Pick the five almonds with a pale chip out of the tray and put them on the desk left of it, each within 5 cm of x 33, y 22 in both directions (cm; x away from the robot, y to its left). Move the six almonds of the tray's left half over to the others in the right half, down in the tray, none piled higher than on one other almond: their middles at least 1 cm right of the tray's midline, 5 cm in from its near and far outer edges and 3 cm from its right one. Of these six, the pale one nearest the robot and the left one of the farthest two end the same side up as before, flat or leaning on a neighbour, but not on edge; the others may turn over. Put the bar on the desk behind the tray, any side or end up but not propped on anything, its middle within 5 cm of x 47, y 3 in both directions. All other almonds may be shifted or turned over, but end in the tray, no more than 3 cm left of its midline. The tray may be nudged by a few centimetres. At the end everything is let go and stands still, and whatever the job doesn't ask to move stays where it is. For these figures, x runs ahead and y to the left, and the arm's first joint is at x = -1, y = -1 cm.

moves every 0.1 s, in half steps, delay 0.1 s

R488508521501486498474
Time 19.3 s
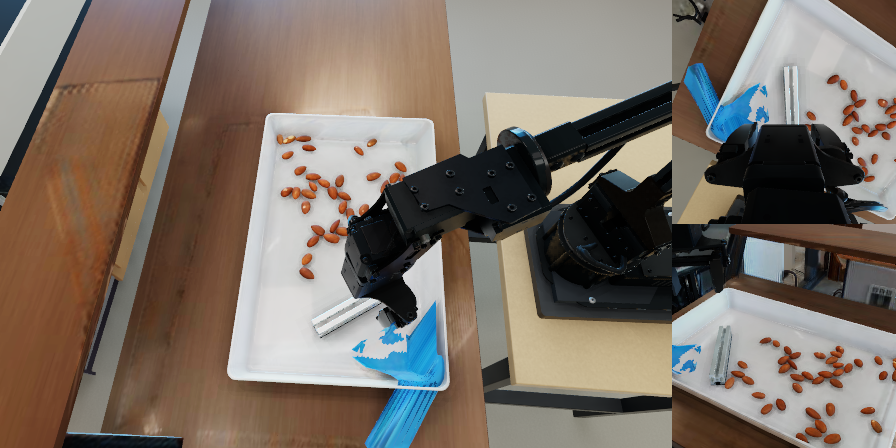C564 R515600284493600503540506409053

R471516544501470498474
R466522559499470497486
R464526572502472496500
R463526573502472496500
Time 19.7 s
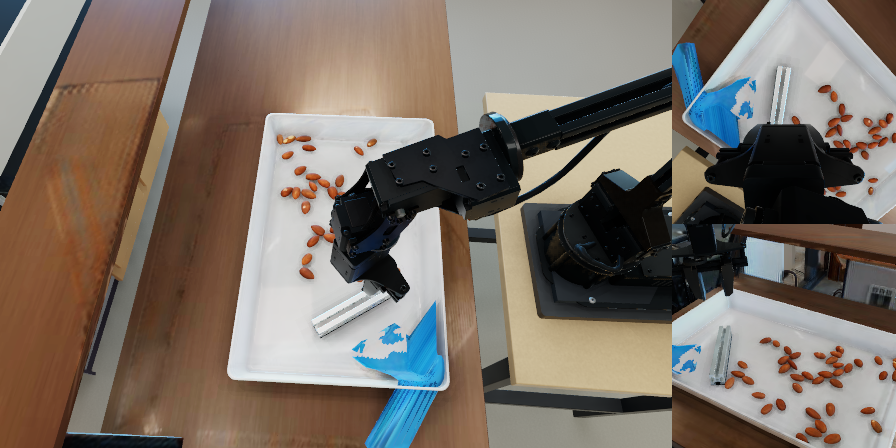C564 R512603291494600502561505421027

R463524571500474496500
R463526571502474496500
R462528573501472498500
R464530572500472496500
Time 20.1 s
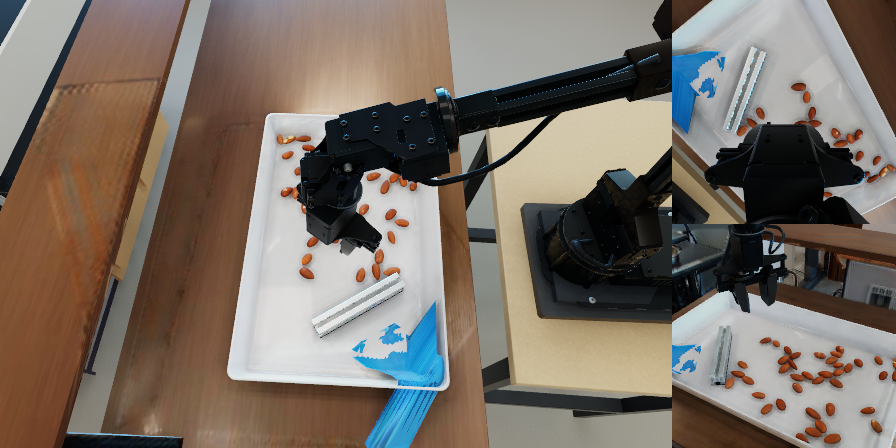C564 R505607304496600501579504439027

R466530573500472496500
R468534569502472496500
R470534565502474496500
R480524544501486498500
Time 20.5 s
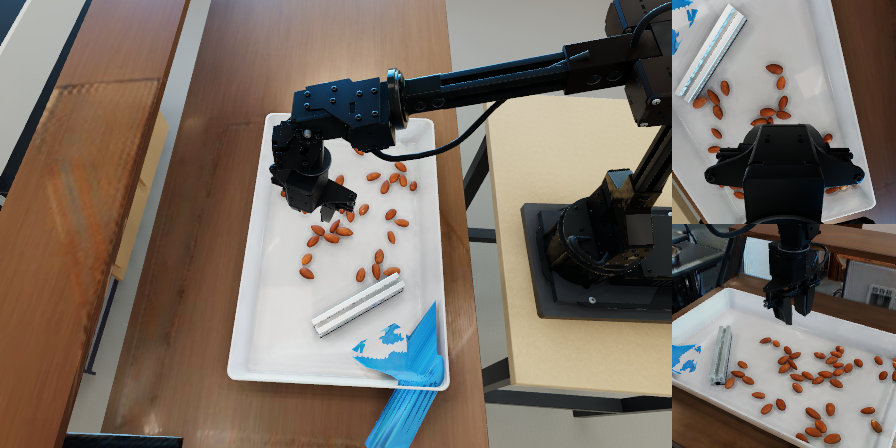C564 R498613316497600501592503461027

R485528535501488498500
R486530533501480498500
R487530531501484498500
R494528521501490498500
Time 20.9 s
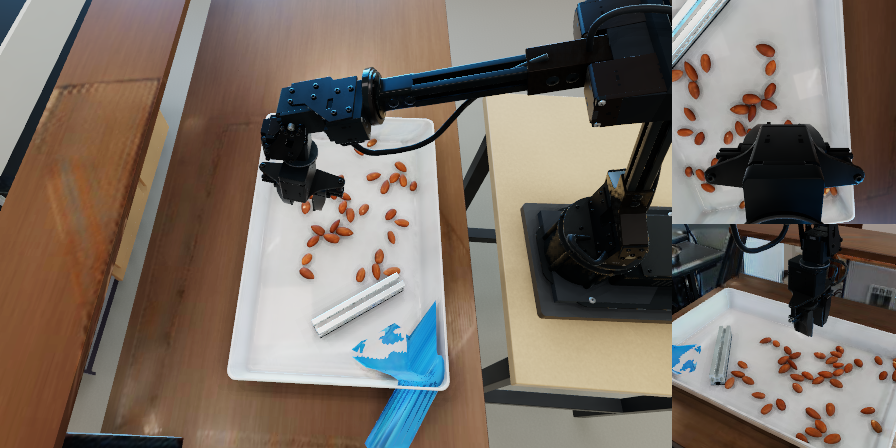C564 R495618321498600501596502474027

R498524513501494498500
R501522507501496498500
R503520508501496498500
R503520508500496496500
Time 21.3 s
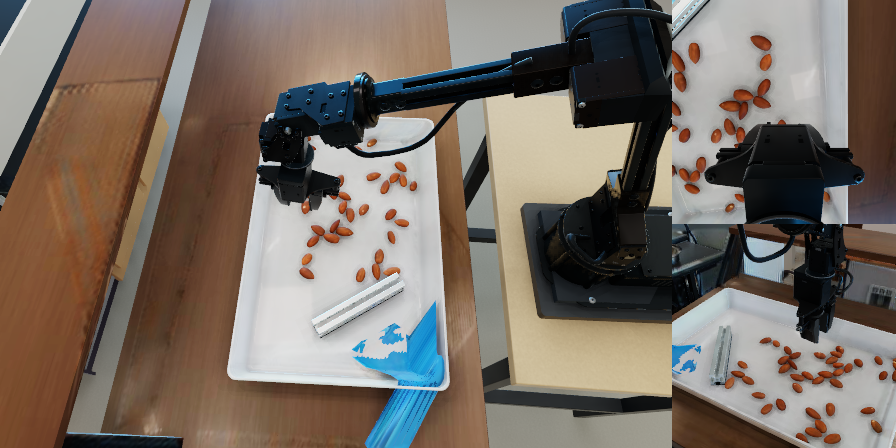C564 R493621322497600501598503478027

R503520508500496496500
R503520508
R503516508501498498500
R503510508
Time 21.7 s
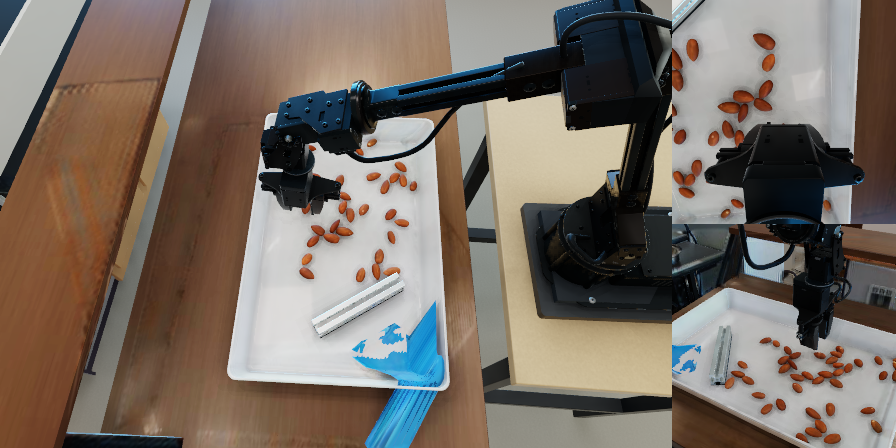C564 R494624322499600501598502481027

R500506509
R500504509
R500504509
R503506508
R501504507
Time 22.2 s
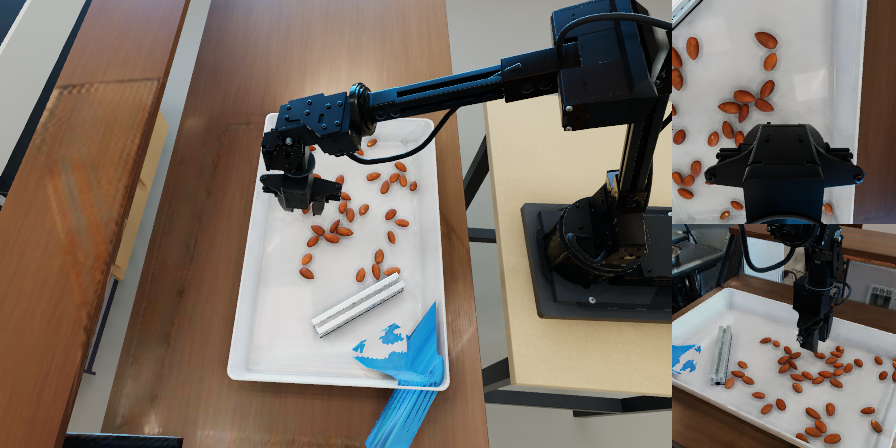C564 R494625323499600501598501482027

R498500504
hold
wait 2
R500510504
R500518504
